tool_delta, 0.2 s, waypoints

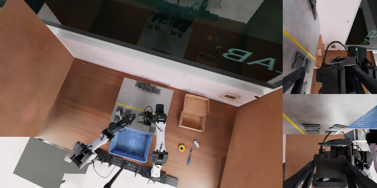R -32 1250 160, -86 51 7, -10 -3 -99, 49. L -69 1252 178, 85 8 53, 7 -100 5, 70. Camera 1475, -1 96 27, 100 1 0

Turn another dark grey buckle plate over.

R504507495500525469456 L519505508516507520501
